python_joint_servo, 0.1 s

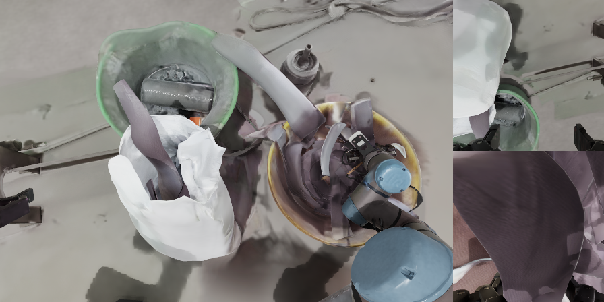R joints 59 -54 119 -186 -85 -42, 626 -492 178, 48 -18 -86, -16 94 -29, 72. L joints 72 -125 112 -102 -80 -15, 376 371 615, 46 3 -89, -2 100 3, 88. Camera 355 -53 1120, 24 4 -97, 7 -100 -3
right.servo_j([1.033, -0.938, 2.081, -3.244, -1.482, -0.736])
right.gripper.move(0.072)
left.servo_j([1.262, -2.186, 1.951, -1.777, -1.404, -0.268])
left.gripper.move(0.088)

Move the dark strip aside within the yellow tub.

right.servo_j([1.029, -0.927, 2.090, -3.262, -1.481, -0.751])
right.gripper.move(0.032)
